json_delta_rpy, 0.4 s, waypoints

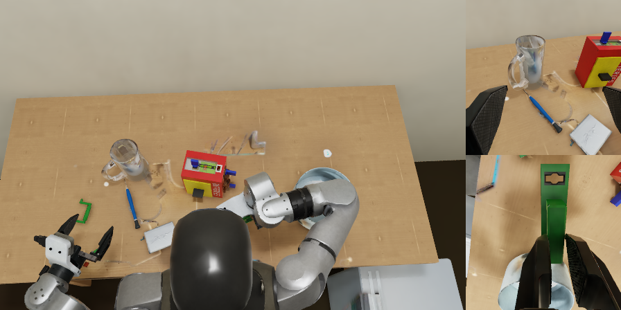R 190 -83 142, 0 2 -100, 93 37 1, 13. L 162 276 203, 89 -37 -26, -37 -93 6, 82. Camera -42 -15 1046, 39 -3 -92, -4 -100 1

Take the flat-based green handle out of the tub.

{"right": {"position": {"x": -24.1, "y": 82.8, "z": -62.8}, "rotation": {"roll": -1.9, "pitch": 0.2, "yaw": 6.0}, "grip": 0.00}, "left": {"position": {"x": 0.0, "y": 0.0, "z": 0.1}}}
